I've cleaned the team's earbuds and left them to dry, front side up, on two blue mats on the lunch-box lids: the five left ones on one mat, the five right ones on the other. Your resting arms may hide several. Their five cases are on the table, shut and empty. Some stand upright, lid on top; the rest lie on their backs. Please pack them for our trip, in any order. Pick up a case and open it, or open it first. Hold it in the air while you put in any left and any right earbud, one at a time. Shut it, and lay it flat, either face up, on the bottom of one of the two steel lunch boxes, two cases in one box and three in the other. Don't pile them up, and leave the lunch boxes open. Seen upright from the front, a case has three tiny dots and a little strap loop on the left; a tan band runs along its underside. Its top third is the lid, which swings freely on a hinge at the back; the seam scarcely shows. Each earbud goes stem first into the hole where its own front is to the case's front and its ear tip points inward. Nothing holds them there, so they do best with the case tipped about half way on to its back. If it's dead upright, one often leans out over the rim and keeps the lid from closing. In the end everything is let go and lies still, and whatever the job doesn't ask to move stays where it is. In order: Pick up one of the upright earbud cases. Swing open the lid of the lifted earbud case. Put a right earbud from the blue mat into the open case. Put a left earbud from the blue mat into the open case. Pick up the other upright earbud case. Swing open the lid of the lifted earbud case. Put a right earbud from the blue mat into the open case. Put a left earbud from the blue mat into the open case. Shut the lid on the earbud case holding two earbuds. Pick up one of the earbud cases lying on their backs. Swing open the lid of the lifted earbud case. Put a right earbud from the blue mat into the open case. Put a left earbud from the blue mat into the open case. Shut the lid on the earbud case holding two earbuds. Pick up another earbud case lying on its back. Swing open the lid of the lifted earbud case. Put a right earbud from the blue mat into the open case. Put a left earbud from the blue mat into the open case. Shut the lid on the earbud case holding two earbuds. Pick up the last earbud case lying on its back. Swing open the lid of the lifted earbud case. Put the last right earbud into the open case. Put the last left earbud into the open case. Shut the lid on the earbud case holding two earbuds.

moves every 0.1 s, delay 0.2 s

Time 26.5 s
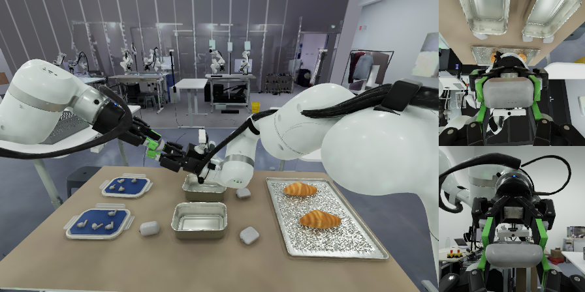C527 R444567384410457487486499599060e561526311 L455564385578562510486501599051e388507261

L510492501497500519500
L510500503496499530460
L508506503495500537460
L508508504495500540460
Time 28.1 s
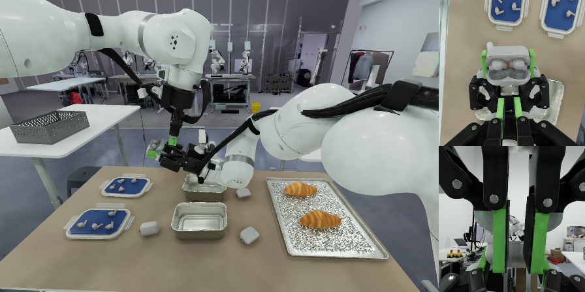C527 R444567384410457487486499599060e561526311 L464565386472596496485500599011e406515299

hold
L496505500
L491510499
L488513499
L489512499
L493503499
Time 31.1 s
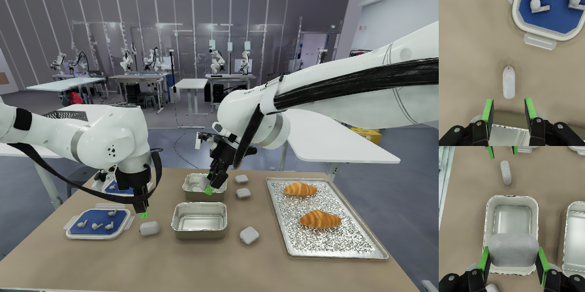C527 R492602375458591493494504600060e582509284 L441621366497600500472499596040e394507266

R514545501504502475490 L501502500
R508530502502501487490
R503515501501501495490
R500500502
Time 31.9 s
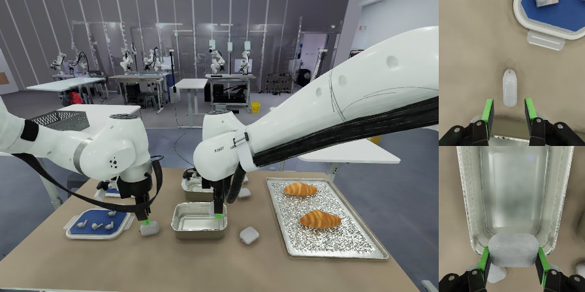C527 R500623373501600499498501600060e573512290 L441625366498600500472500596040e395507268

R499513501 L500511500
R499525501501499500490 L501523501
R498537501 L501531501
R498536501 L501529502
R498523501 L499517501
R499514501 L499509500
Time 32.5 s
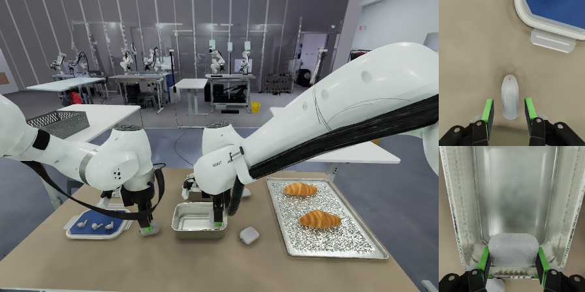C527 R500634374501600500497500600060e570514293 L442634366498600499472500596040e396507274

R499504500500500501514 L499502500500500500460
R500502500500500501507 L499501500500500500460
R500492500500500500507 L499499500500500500462
R500484500 L499497500500500500471
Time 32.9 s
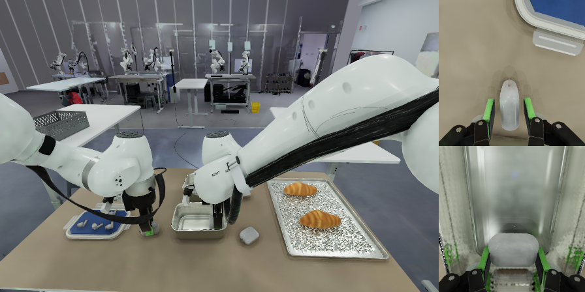C527 R500639374501600500497500600060e568515295 L442638366498600500473500596038e397508277

R500466499499500503500 L499478500500505501475
R500455499499500507500 L498459500500509503475
R500449500497498519500 L496444502497520508475
R499451500496498529500 L494445503495530512490
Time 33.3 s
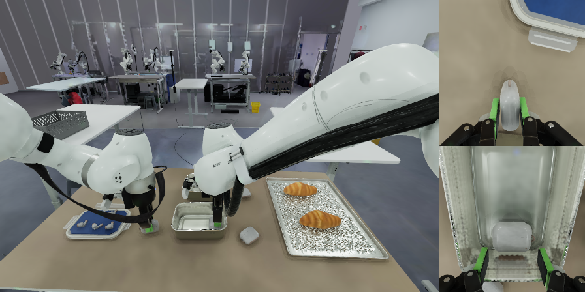C527 R499629374498600500497500600067e572513291 L442633366497600500477499597025e396507275

R494455504495498537510 L494448509492535514490
R488455505496497539510 L493448510490539515490
R476456508496497540508 L493447512487539515490
R475458510496498540500 L494447514486538514490
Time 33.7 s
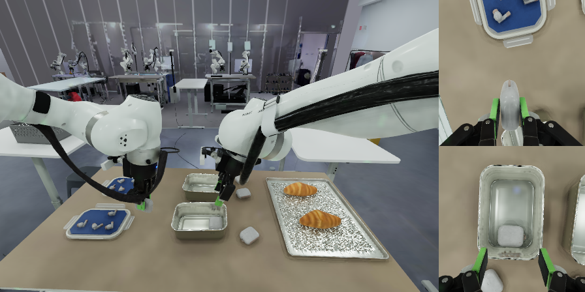C527 R497608375456590495494503600073e583509283 L439610368480598498523507597025e396507271

R469461512497498540500 L495448516483537514490
R466463514497499540500 L498448517481537514490
R462468514497499539500 L505449519479535514490
R460469515498499540500 L509450520478533513490
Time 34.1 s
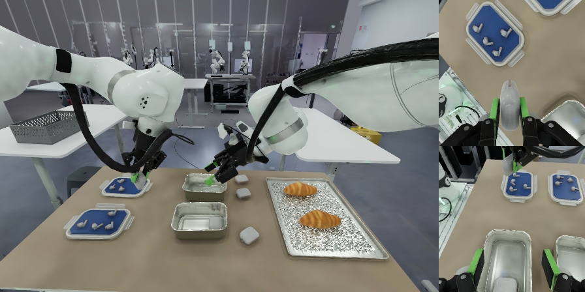C527 R488592379418557489490504599077e585509284 L436591373461592496564530570025e398508279

R458473514498500540500 L521459518482524510490
R456476514497501540500 L530465517486517507490
R455483510497501538500 L525480510492509504490
R455485508498501537500 L515489505497502502490
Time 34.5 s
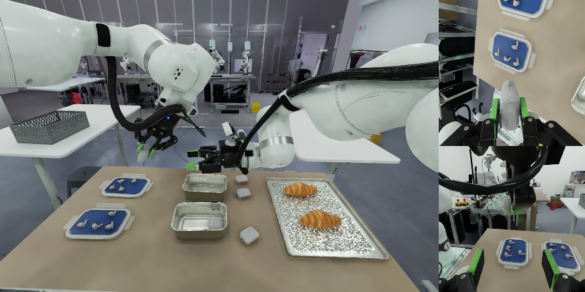C527 R472578383401502487487502599077e577514297 L440572381443582494579557523024e406513296

R474493505499501521500 L504496500
R492498504500501506500 L500497499
R505493504
R503494500
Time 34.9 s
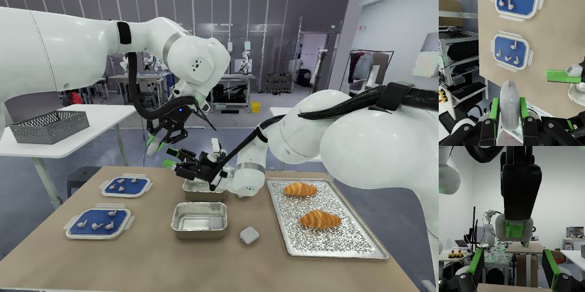C527 R455574386411456488487500599077e563527314 L448567385439579493578561513024e413519306

R499505499
R500503500
R501498502
R500498501
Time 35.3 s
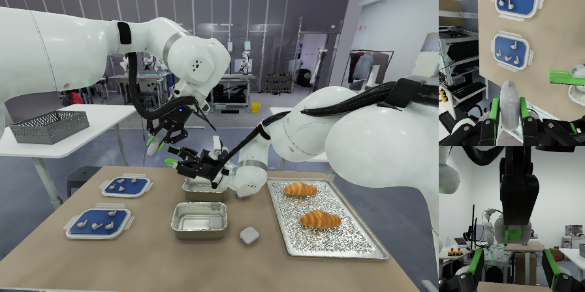C527 R456573386410457488487500599077e565526313 L448567384439579493578561512024e413519306

hold
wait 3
R491496498
R481492497
R473488496500499500500
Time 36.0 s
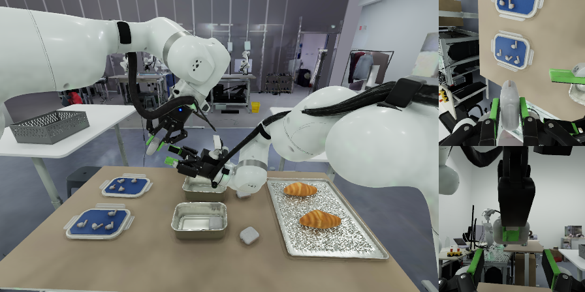C527 R456572386411457489488500599077e565526313 L448567384439579492578561512024e413519305

R474488497
R483492500
R489496501
R495498501500500500460
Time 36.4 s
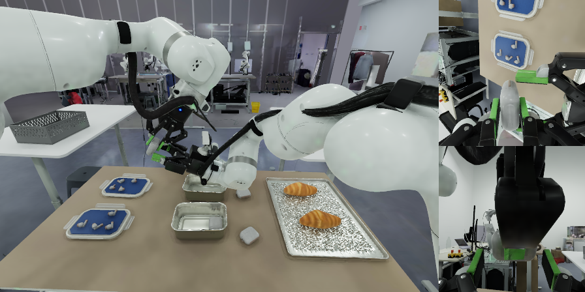C527 R446568384411457487486499599077e562526312 L448567384439579492578561512024e413519305

R498499502500500500460
R500500501500500500460
R500500501500500500460
R500500501500500500460 L501498500500500500514
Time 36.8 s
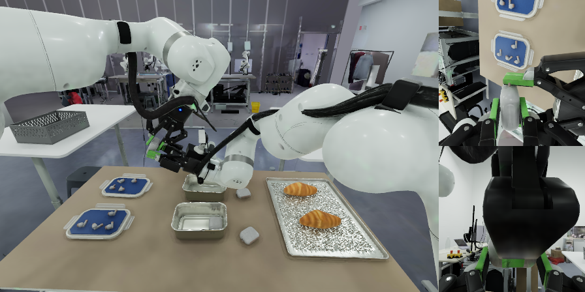C527 R444567384411457487486499599062e562527312 L448567384439579492578561512024e413519305

R500500501500500500460 L502497500500500500511
R500500501500500500460 L506491501501500493511
L510487502502500487505
L505488501503500475500
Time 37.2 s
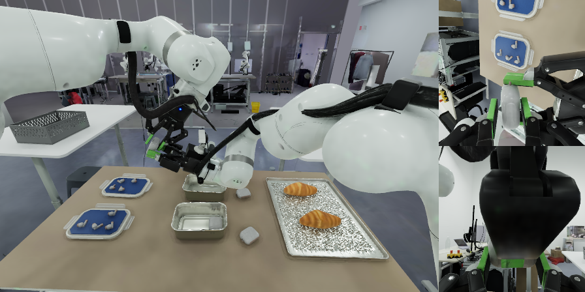C527 R444567384410457488486500599060e562527312 L448566384440580493579560512033e412519304

L501493500504500468500
L497498499505499464500
L499498498505500465500
L504503499504500471500
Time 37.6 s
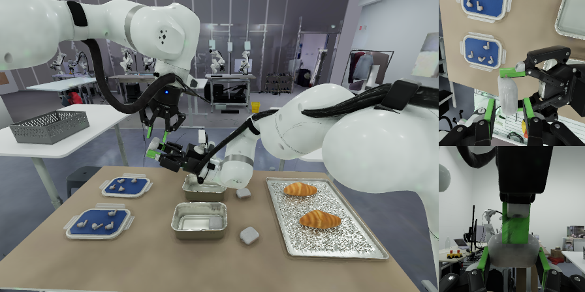C527 R444567384410457487486500599060e562527312 L451560385474596498595526515035e403512293

L502506500503500477500
L506508500501500488500
L507506501500500496500
L511500502
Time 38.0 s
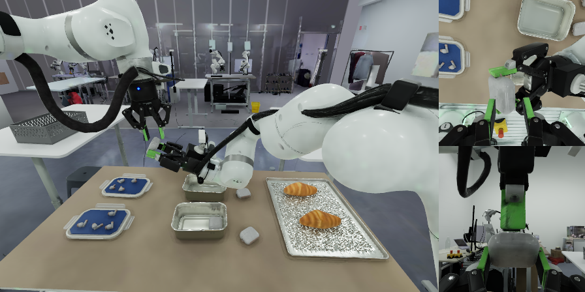C527 R444567384410457487486500599060e562527312 L451561385511599503598488515035e395507276

L512496503
L513497503
L513499502
L512502503
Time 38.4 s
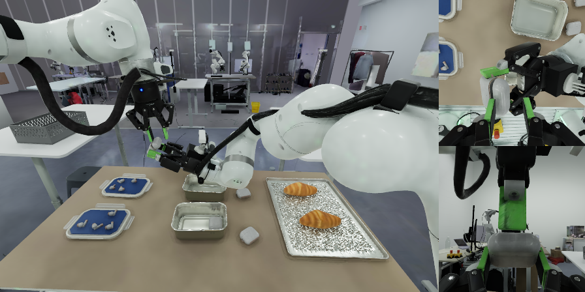C527 R444567384410457487486500599060e562527312 L455561385513599503598486515036e396508277

L512504503
L509502503
L507497503
R501502500 L480494504501502501500
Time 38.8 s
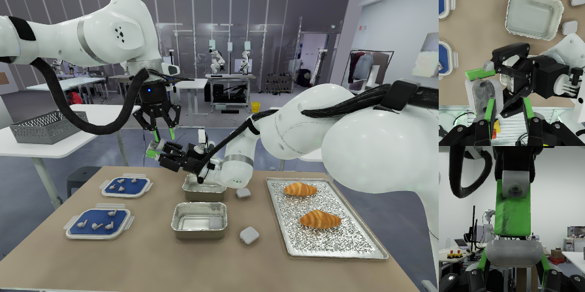C527 R444567384411457487486499599060e561527312 L460562386513599502598487515036e396508279

L456496504500505502500
L439506510500507501500
L440514513501508501500
L445527519501508502500
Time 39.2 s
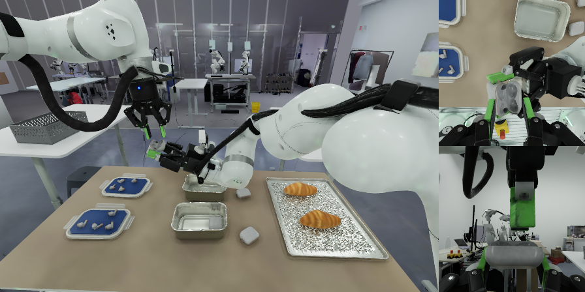C527 R444567384410457487486500599060e562527312 L448560388511599503599488510036e395508278

L446530521501509503500
L450534523501509502500
L451537525501509502500
L453541526500509502500
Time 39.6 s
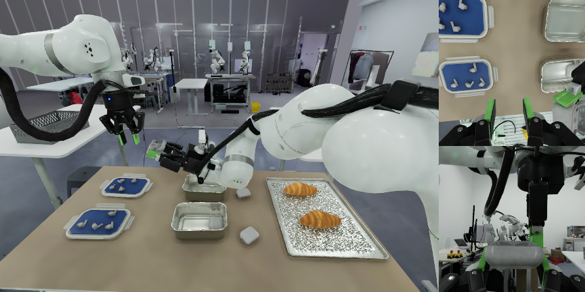C527 R444567384410457487486500599060e562527312 L424571395509600502600491498036e392507278

L455542526500509502500
L459543527501509502500
L459545525501509503500
L462548524500509503500
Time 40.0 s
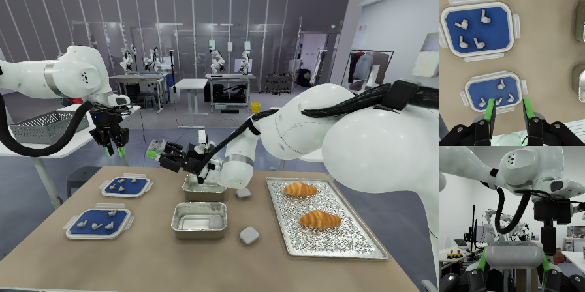C527 R444567384410457487486500599060e562527312 L404588405506600501599494484035e390509286

L464551525500509502500
L468553524501508502500
L471554522501507502500
L480553516500505502500
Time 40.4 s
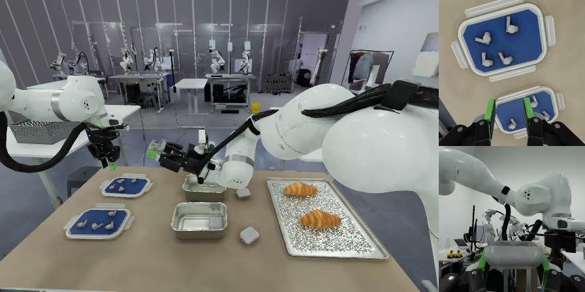C527 R444567384410457487486500599060e562527312 L390606413503600501596497473035e389511296

L485550512
L494527507
L498506503
L500494500
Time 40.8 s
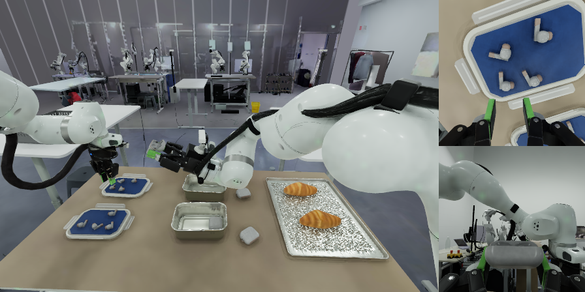C527 R444567384410457487486499599060e562527312 L380630420501600500594499466035e387517309

L500497499
L500502500
hold
hold
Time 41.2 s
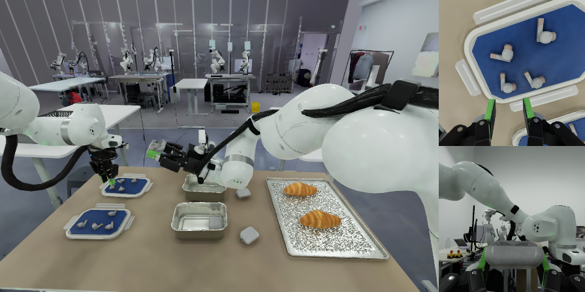C527 R444567384410457487486499599060e562527312 L380630420501600500594499466035e387517310

hold
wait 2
L500510500500501500500
L500521500
L500525501
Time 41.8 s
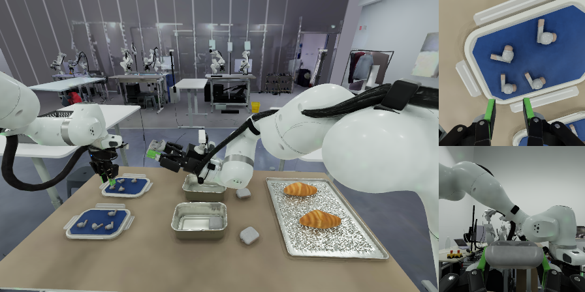C527 R444567384410457487486500599060e562527312 L380630420501600501594499466035e387518310

L500519502501501500500
L500506501
hold
L500501499500500500464
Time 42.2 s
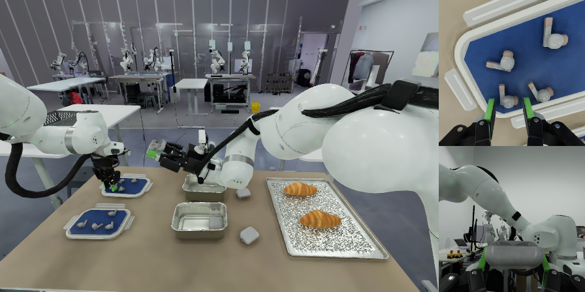C527 R444567384410457487486500599060e562527312 L380638420501600501593500464035e386520313

L500501499500500500464
L500499499500500500467
L500497500500500500475
L503475498500494500476
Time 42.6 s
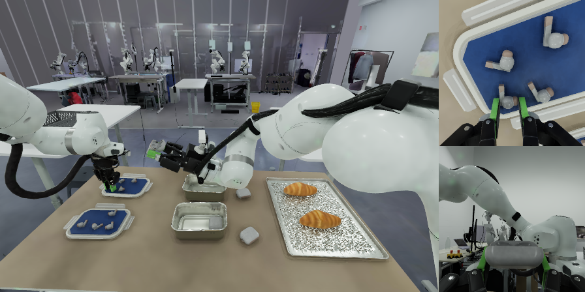C527 R444567384410457487486500599060e562527312 L380639420501600501593500464024e387519313

L505455495500489500476
L512437489499479500490
L517438483499471499490
L524445481499467499490
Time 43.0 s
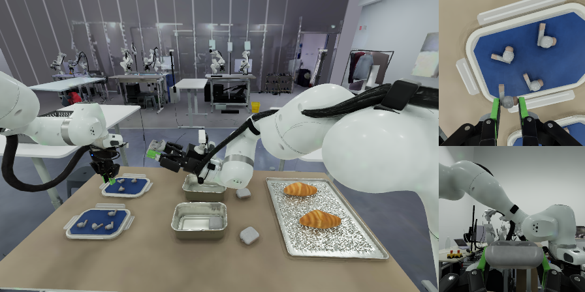C527 R444567384410457487486500599060e562527312 L381626419501600502597500477023e387516307

L528446478499465498490
L532447475498465493490
L534449475498465487490
L537452473497465481490
